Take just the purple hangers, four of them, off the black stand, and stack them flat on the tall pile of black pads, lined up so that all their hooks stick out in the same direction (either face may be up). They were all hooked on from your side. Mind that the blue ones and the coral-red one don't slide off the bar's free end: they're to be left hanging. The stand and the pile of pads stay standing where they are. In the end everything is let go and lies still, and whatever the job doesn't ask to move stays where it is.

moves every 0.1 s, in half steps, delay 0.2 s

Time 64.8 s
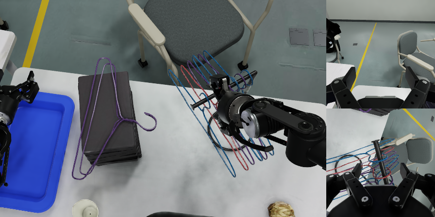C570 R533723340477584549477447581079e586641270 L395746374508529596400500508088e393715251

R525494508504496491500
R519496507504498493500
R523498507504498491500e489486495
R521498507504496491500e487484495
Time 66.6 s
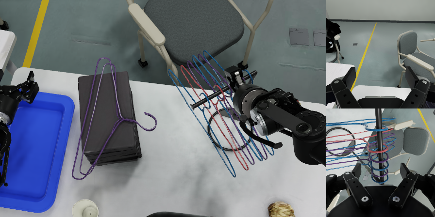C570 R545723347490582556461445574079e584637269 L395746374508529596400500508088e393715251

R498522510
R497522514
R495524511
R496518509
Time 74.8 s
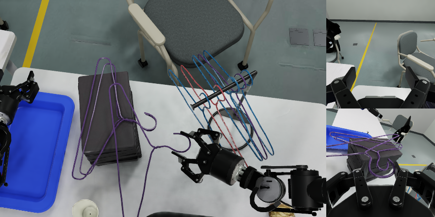C570 R507739318421533552544470585054e597674274 L395746374508529596400500508088e393715251

R441524533488514518490e463570508
R451530542488512516490
R455534545489512514490
R462536549491512512490
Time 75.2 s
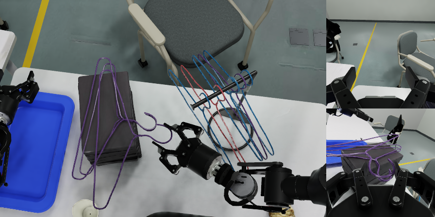C570 R497743324424528558555481582054e590684277 L395746374508529596400500508088e393715251

R465536543491508510490
R479526528495504505490
R483522521497504503490e481536492
R485524521497504505490e482538488
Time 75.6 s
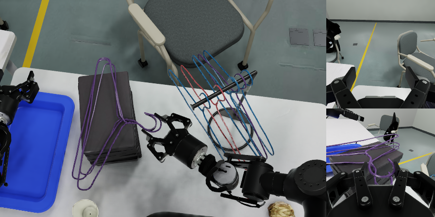C570 R491749334426526562562491578054e581694277 L395746374508529596400500508088e393715251

R488530518495504505490
R491522512
R492518506
R495516505500502502490
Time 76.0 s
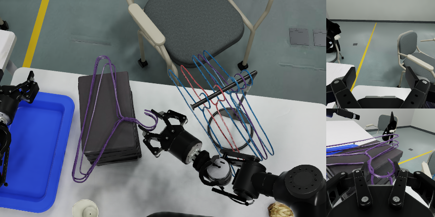C570 R488754338426526563564494577054e577699276 L395746374508529596400500508088e393715251

R495516503
R495516503
R497516503
R497516503498502501490e495524486
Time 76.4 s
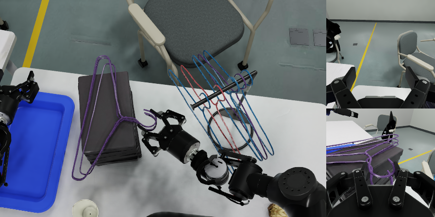C570 R487757339427525563564495576054e575702275 L395746374508529596400500508088e393715251

R496510501e499520487
R499508498
R499504498
hold
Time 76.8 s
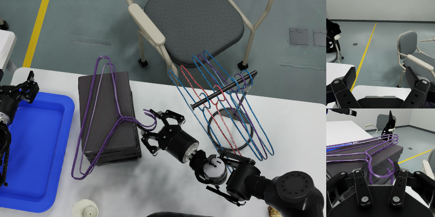C570 R487758340427525564565496576054e574705273 L395746374508529596400500508088e393715251

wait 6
R500500500500500500526
R500500500500500500526
R500500500500500500520
hold
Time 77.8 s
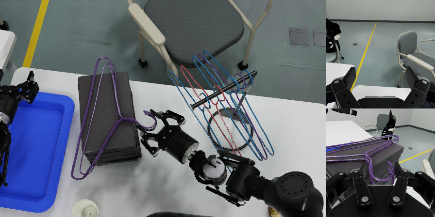C570 R487759340427525564565496576067e574705273 L395746374508529596400500508088e393715251

hold
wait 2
R498474501500498498500
R498448501501496494500
R494438509502494490500
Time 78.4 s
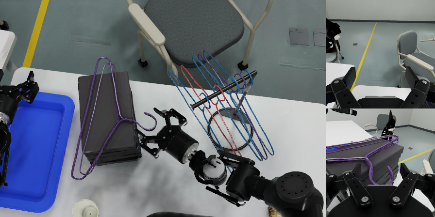C570 R487758340427526563565496576079e574704274 L395746374508529596400500508088e393715251

R491446510502492484500
R485454511501488478500
R482460514502486474500e495452519
R485462511504484472500e494450517
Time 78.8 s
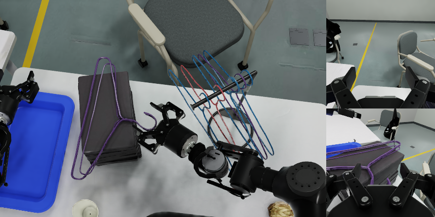C570 R485749340427533560560490579079e577695278 L395746374508529596400500508088e393715251

R492462508503484472500
R505460503503484468500
R517456498505482468500
R532454493505482468500
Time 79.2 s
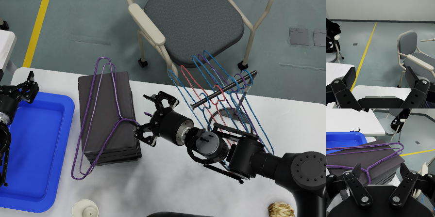C570 R482742342429547552547478585079e576684281 L395746374508529596400500508088e393715251

R545452492508484467500
R555452492507486469500
R559456493507488469500e530438486
R564460497509490471500e530446485
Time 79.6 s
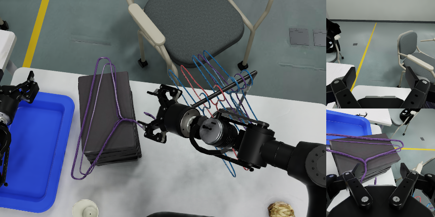C570 R488734339435562545530467589079e578669282 L395746374508529596400500508088e393715251

R563462496508490475500
R568468500506490473500
R570472500506492475500
R569474504508492475500
